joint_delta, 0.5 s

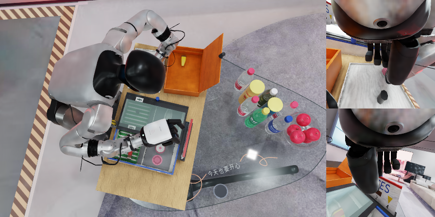R joints -4 -29 -18 -43 -82 -18 -13, 255 -97 342, 52 17 -84, 65 56 52, 49, tips 7 80 205, -10 182 199, -14 78 131, -32 79 122, -52 87 115. L joints -68 69 -57 18 97 -68 57, 34 152 207, -66 23 -71, 40 91 -8, 50, tips -54 -83 192, -71 -185 184, -50 -79 119, -66 -79 108, -83 -83 96. Camera 234 -315 1457, -4 27 -96, 99 16 0

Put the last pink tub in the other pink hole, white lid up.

R500500500500500500500507t500501500i500499500l500500500 L467472428550521540528458t498492502i501513501m500500500
